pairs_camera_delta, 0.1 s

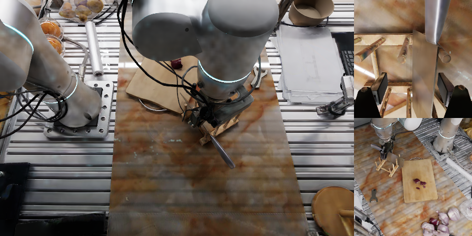R 97 3 683, 1 36 93, -84 50 -18, 70. Camera 723, -1 -36 -93

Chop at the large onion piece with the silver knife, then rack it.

position x=-2 y=+4 z=+11 rotation rx=+0.0 ry=+0.1 rz=+0.3 grip=-39
